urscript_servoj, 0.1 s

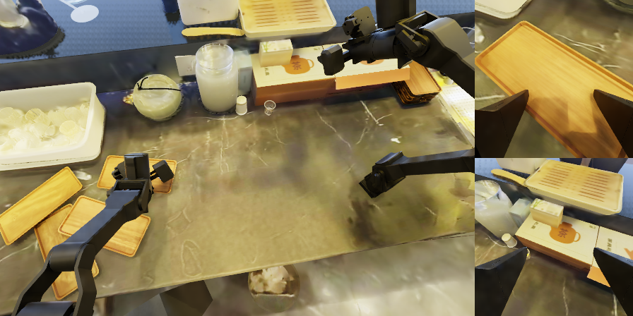R joints 1 69 73 -44 1 -1, 349 -395 283, 75 -1 -66, 1 -100 2, 86. L joints -29 107 56 -4 -19 -26, 401 243 26, 63 3 -78, 5 -100 0, 86. Camera 23 105 732, 37 -21 -91, -51 -86 0
servoj([0.0236, 1.2122, 1.2684, -0.7744, 0.0225, -0.0106]) # right
rq_move(1) # right
servoj([-0.5069, 1.8648, 0.9736, -0.0781, -0.3381, -0.4500]) # left
rq_move(0) # left

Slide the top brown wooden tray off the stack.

servoj([-0.5145, 1.8827, 1.0010, -0.1093, -0.3422, -0.4763]) # left
